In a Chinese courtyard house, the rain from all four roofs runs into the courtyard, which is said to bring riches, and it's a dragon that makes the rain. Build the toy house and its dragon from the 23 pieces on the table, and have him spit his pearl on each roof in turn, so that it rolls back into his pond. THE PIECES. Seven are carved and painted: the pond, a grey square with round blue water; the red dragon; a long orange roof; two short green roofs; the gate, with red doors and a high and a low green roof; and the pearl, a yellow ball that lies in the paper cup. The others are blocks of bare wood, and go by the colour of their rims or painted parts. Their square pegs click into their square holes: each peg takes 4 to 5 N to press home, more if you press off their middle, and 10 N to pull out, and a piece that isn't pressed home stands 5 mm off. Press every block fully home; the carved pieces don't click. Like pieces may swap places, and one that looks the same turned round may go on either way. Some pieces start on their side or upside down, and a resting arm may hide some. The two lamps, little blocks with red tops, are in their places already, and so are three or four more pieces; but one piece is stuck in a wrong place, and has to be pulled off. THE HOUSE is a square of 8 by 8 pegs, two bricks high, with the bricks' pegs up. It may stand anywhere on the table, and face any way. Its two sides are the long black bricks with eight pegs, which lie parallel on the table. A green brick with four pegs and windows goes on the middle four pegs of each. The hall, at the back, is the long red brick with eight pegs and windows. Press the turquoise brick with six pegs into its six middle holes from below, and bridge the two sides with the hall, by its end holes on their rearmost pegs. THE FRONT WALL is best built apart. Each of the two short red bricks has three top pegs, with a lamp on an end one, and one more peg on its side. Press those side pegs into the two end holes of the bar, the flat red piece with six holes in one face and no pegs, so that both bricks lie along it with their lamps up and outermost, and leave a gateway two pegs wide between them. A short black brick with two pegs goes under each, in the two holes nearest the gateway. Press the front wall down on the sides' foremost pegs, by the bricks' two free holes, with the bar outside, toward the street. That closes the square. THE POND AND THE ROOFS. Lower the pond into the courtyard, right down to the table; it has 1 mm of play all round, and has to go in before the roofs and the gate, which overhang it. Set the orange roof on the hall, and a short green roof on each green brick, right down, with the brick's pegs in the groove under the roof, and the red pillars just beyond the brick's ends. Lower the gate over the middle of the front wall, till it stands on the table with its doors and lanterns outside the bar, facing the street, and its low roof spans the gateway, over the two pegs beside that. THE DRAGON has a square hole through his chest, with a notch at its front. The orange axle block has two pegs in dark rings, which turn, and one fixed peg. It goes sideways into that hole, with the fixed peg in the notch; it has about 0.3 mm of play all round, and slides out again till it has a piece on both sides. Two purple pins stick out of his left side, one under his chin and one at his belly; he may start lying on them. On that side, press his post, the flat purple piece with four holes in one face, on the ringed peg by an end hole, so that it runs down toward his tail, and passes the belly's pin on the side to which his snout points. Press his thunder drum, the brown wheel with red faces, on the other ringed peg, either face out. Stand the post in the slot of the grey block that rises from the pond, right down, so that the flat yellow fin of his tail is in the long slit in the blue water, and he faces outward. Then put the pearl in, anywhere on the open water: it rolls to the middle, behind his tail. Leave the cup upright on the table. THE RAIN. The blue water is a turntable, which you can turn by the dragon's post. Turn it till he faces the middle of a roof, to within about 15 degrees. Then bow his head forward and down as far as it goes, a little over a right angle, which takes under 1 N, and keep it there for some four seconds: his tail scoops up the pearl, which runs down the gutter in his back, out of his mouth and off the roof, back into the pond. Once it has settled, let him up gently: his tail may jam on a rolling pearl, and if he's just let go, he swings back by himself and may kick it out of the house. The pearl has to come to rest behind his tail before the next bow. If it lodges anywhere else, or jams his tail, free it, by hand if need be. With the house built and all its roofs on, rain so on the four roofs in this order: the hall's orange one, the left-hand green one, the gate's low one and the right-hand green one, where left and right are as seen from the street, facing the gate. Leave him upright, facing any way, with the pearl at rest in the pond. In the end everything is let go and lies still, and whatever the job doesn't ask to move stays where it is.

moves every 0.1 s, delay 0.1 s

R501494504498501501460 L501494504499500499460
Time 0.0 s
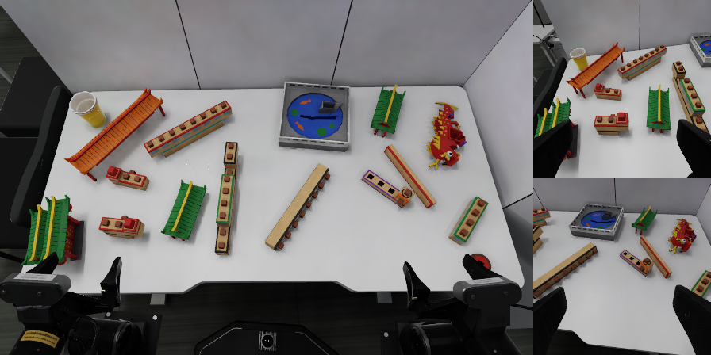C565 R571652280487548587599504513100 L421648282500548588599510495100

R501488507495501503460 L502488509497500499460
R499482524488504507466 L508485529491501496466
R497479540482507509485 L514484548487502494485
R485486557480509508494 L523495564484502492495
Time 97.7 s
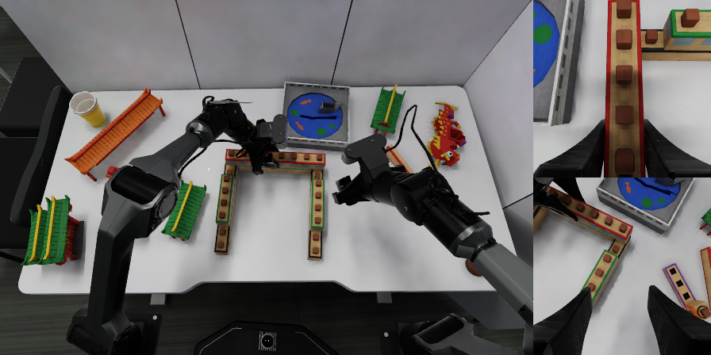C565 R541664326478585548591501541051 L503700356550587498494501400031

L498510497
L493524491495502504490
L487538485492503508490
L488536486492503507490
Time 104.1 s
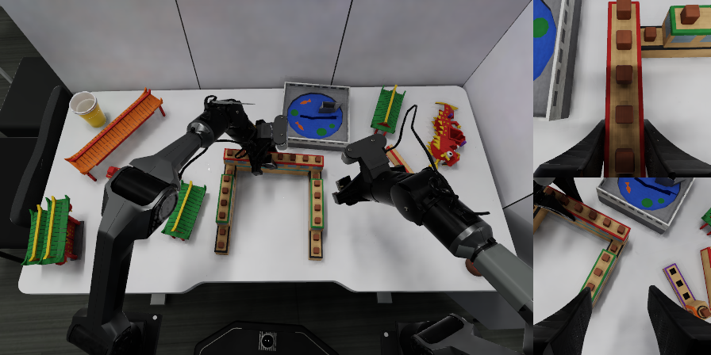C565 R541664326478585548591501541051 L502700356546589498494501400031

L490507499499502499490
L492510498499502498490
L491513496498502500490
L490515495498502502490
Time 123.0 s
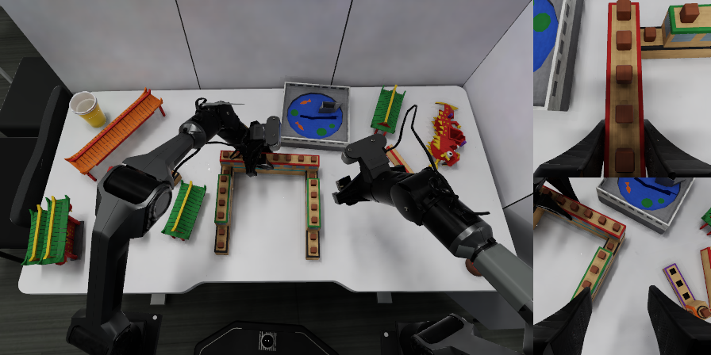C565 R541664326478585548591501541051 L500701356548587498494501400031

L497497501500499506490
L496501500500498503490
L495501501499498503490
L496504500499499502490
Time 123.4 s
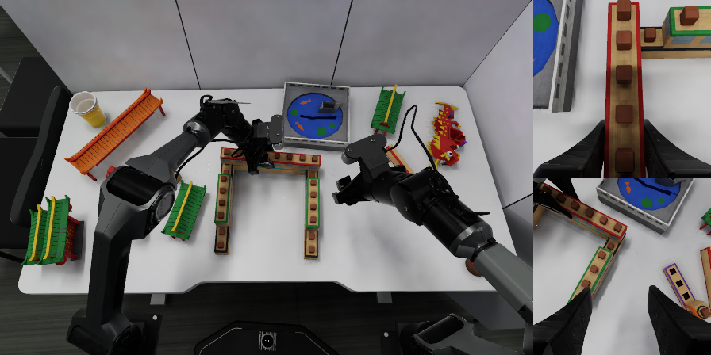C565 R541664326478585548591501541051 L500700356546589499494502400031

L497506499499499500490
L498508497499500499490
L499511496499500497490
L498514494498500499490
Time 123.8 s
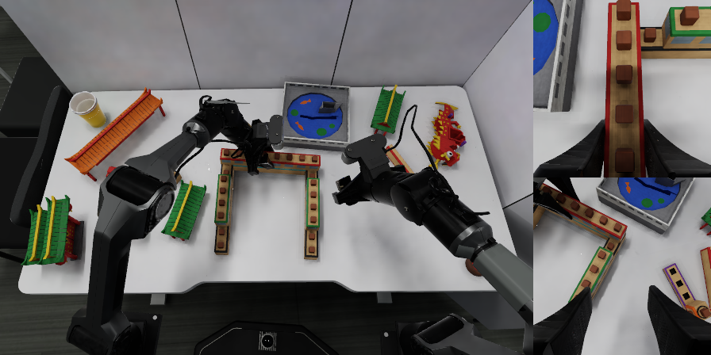C565 R541664326478585548591501541051 L500701356548588499495501400031

L496516494497500501490
L491528488494502506490
L486542482492503509490
L486539483492503508490
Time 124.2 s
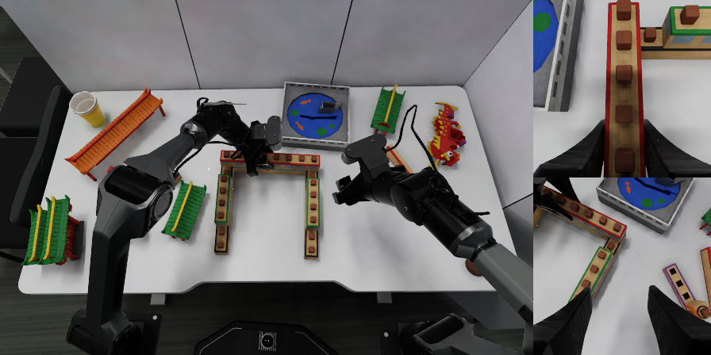C565 R541664326478585548591501541051 L500701356549587498495501400031

L487536483493502508490
L487536483492502508490
L487536483492502508490
L487536483492502508490
L487536483492502508490
L487536483492502508490
L488536483492502508490
L492513493497501507490
L497490503501499506490
L495492504501498506490
L493496504500498505490
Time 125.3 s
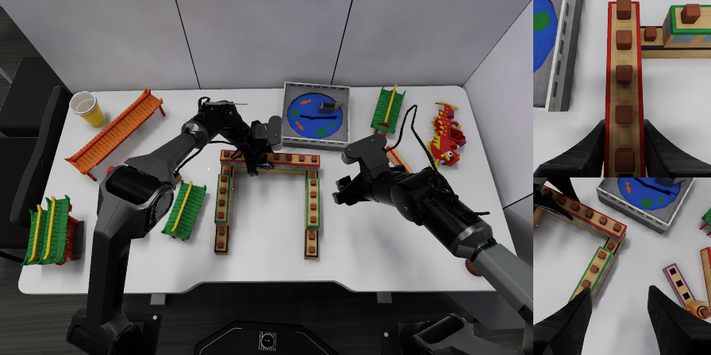C565 R541664326478585548591501541051 L500700356546589499495501400031

L491499503500498503490
L491499502500498503490
L492502501500498501490
L493504500500499500490
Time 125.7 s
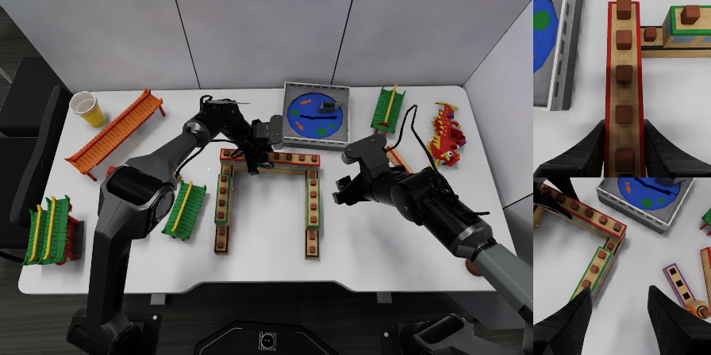C565 R541664326478585548591501541051 L500700356546589499495501400031

L495507499499499499490
L496510499499500498490
L495512497
L494514496498501501490
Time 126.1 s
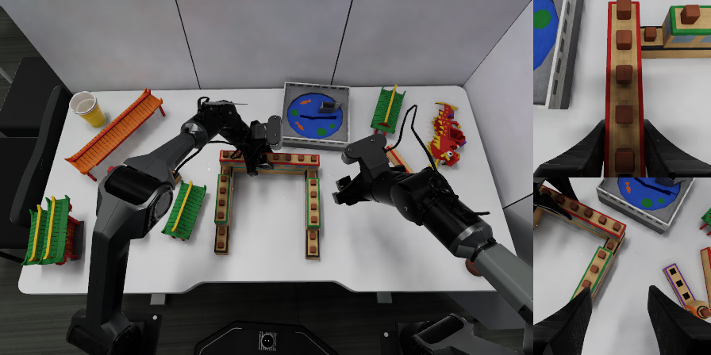C565 R541664326478585548591501541051 L499701356549587499496501400031

L489527490495502505490
L483541483492503509490
L484539484492502509490
L485537485493502508490
L485536484493502508490
L485537484493502508490
L485537485493502508490
L485537485492502508490
L485537484492502508490
L485536484492502508490
L490513495497500507490
L495490505501498506490
L494492505501498506490
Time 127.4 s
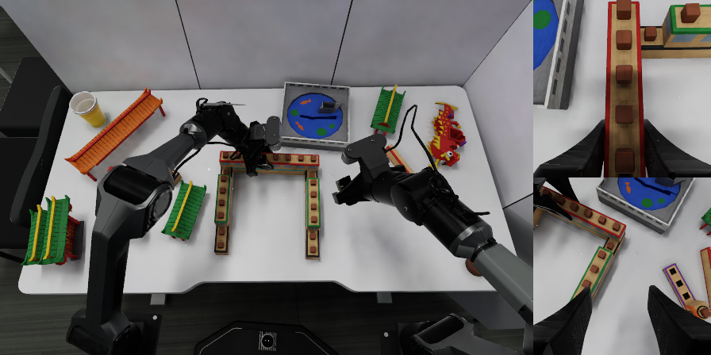C565 R541664326478585548591501541051 L499701356548588499496501400031

L492496505501498505490
L491499505501498503490
L491499506501498503490
L492501505500499502490
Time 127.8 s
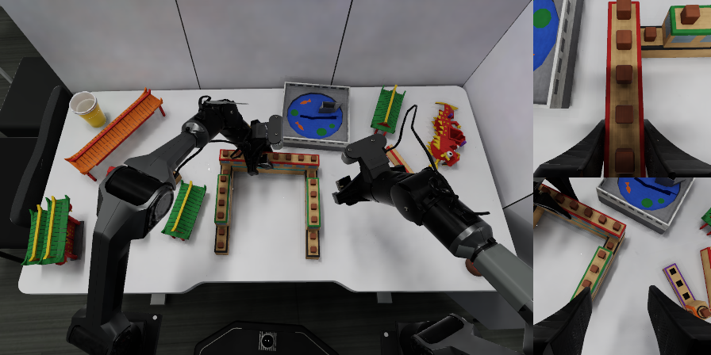C565 R541664326478585548591501541051 L499700356546589499496501400031

L493504504500499501490
L494507502500499499490
L495510501500500498490
L494513500499500499490
L492514499
L487527492495501505490
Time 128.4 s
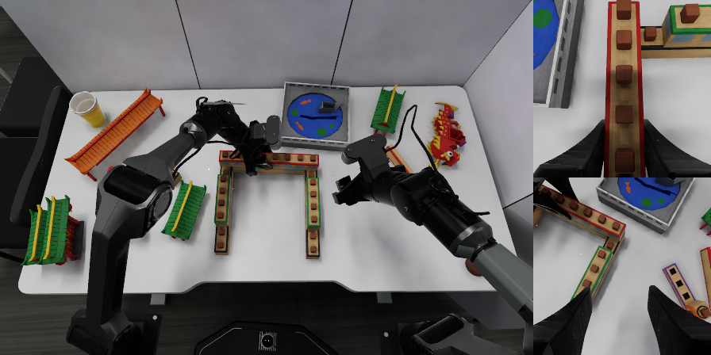C565 R541664326478585548591501541051 L499701356549587499496501400031

L482541486493502508490
L483539487493502508490
L484537487493502508490
L484536487493501508490
L484536487493501508490
L484537487493501508490
L484536487493502508490
L484536487493502508490
L484536487493502508490
L489513497498500507490
L493489507502498506490
L492492507501497506490
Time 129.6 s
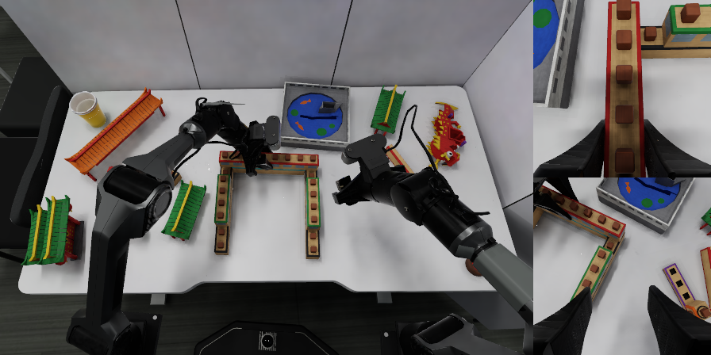C565 R541664326478585548591501541051 L499701356548588498496500400031

L491496507501497505490
L490499507501497504490
L490499507501498503490
L491501506501498502490
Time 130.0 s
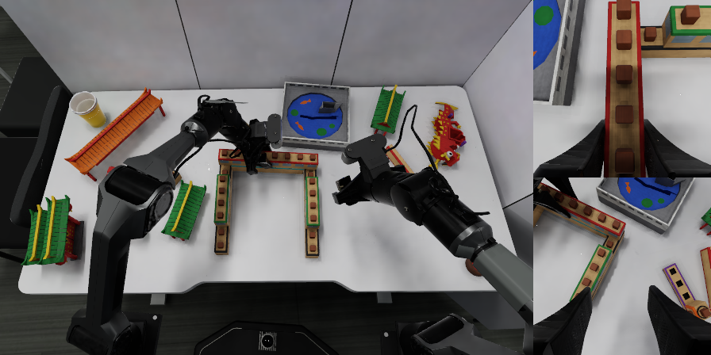C565 R541664326478585548591501541051 L498700357546589499497500400031

L493504504501499500490
L494507503500499499490
L495510502500499497490
L494512501499499499490
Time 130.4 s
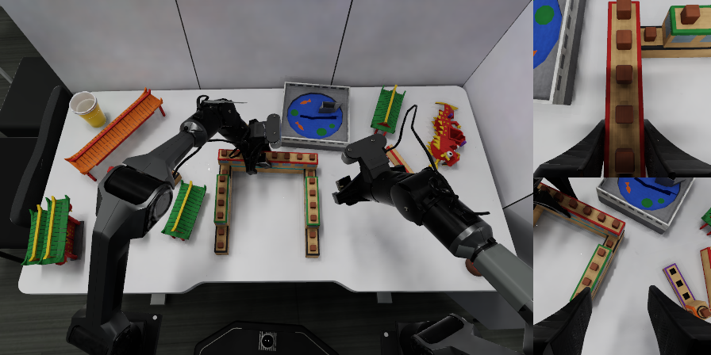C565 R541664326478585548591501541051 L498701357547588499497500400031

L492515499499500501490
L487527493496501505490
L482541487493502508490
L483539488493501508490
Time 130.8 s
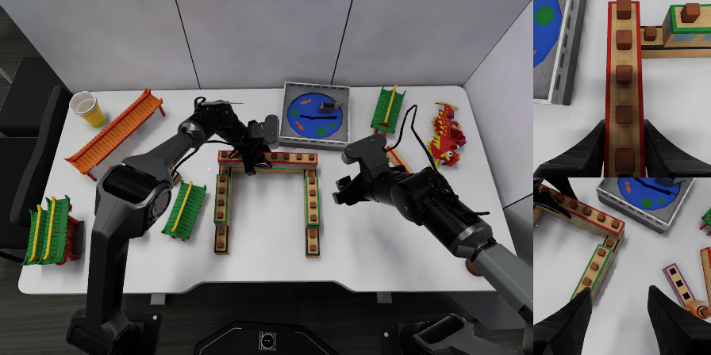C565 R541664326478585548591501541051 L498701357549587499497501400031

L484537488494501508490
L484536488493501508490
L484536488493501508490
L484536488494501508490
L484536488494501508490
L484536488494501508490
L484536488494501508490
L489513498498499507490
L493489508502497506490
L492492507501497506490
L491496507501497505490
L491498506501497503490
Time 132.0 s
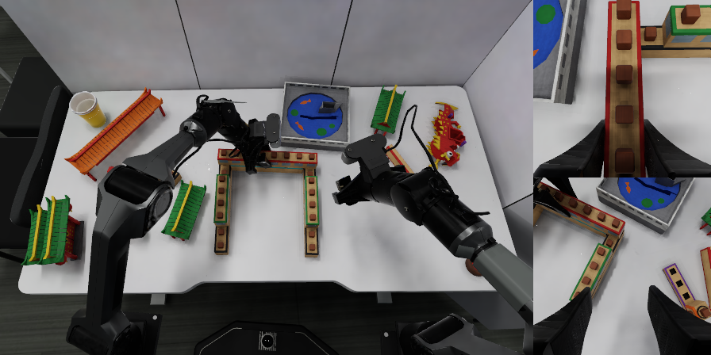C565 R541664326478585548591501541051 L498700357546589499497501400031

L491499506501497503490
L491501506501497502490
L492503505500497500490
L493506503500498499490
L494509502500498498490
L494512501
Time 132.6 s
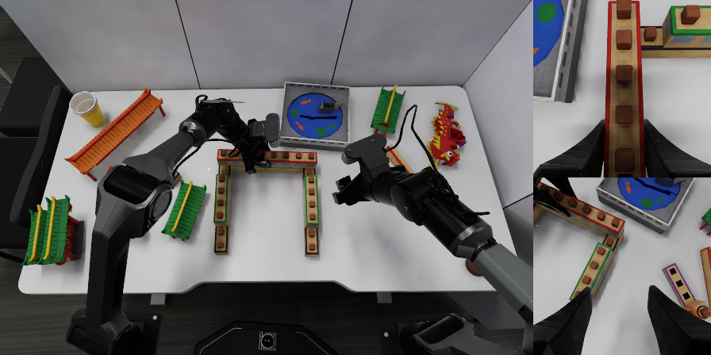C565 R541664326478585548591501541051 L498701357548588499498500400031

L492514500499499501490
L487527494496500505490
L482540487493501509490
L483539488493501508490
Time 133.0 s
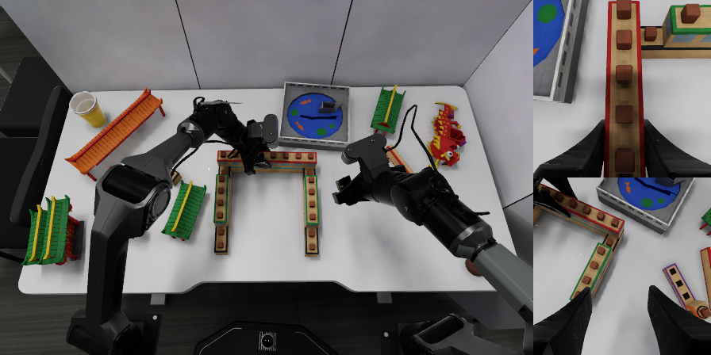C565 R541664326478585548591501541051 L498701357549587499498500400031

L483537489494501508490
L484536488494501508490
L484536488494501508490
L484536488494501508490
L484536488494501508490
L484536488494501508490
L484536488494501508490
L492518494497500504490
L500500499500500500490
L499495499
L498490498
L498481498
L498472500
L498465500501500499490
L499462501502500498490
L499475501502500498490
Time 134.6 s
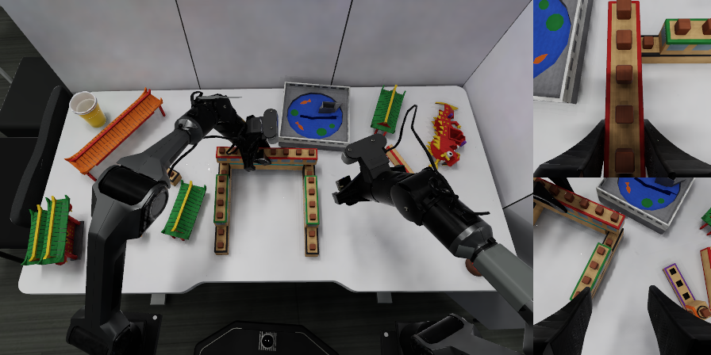C565 R541664326478585548591501541051 L498694357549587500498501400031

L499488501
L499499499
L500504499
L500503498
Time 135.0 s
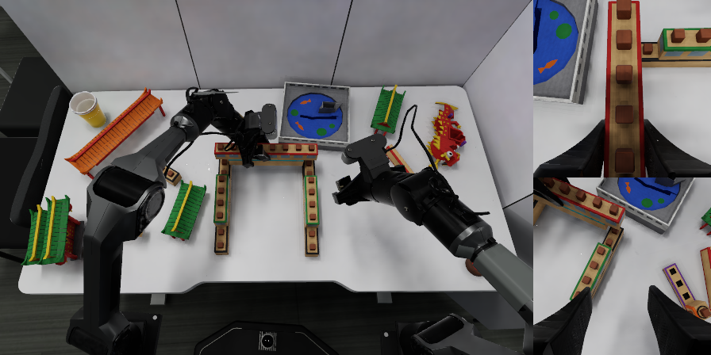C565 R541664326478585548591501541051 L497693357550587500498501400031

hold
hold
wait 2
L500501499
L499504499500501499490
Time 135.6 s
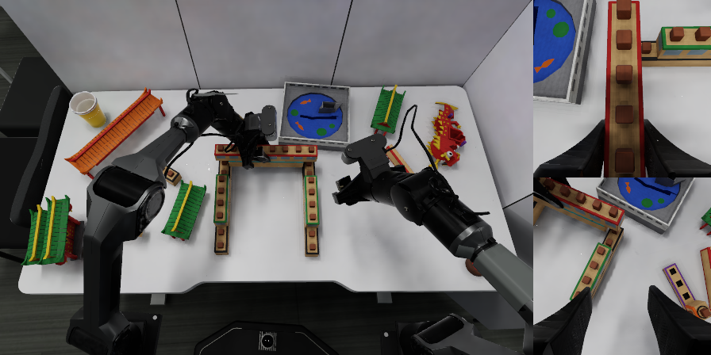C565 R541664326478585548591501541051 L497693357550587500498501400031

L499506499
L500507500
L500506500
L500508500
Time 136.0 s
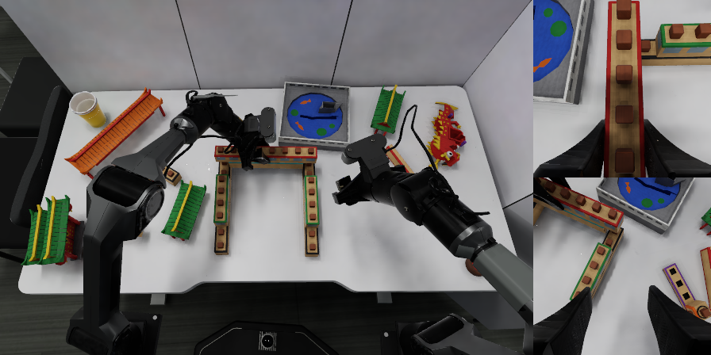C565 R541664326478585548591501541051 L497695357551586500498501400031

L500509500
L500508500
L500508500
L499508499
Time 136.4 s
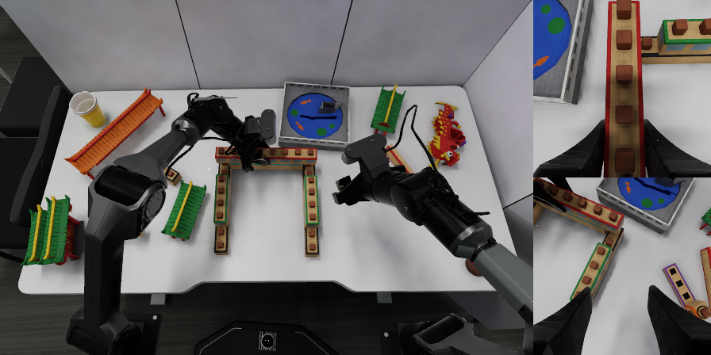C565 R541664326478585548591501541051 L497697357551586500497501400031

L500506499
L500504499
L500502500
hold
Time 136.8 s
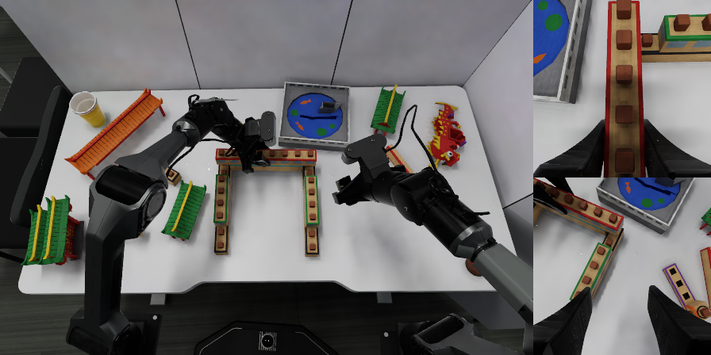C565 R541664326478585548591501541051 L497698357551586500498501400031

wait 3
L501501500
L503500499
L503502500
L503503500
L501504501
